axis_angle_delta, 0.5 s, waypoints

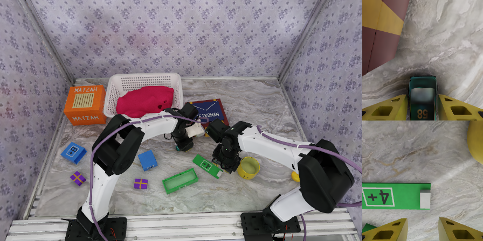R 199 -156 65, 0 0 -100, -63 -78 0, 26. L 329 -17 18, 11 -23 -97, -91 -42 0, 26. Camera -122 35 848, 57 -4 -82, -4 -100 2

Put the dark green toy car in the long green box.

right position: 2.4 0.1 1.5; rotation: 0.00 -0.19 0.98 7.2; gripper: 4.5
left position: -7.6 1.6 5.8; rotation: -0.90 -0.44 -0.05 10.4; gripper: 1.4
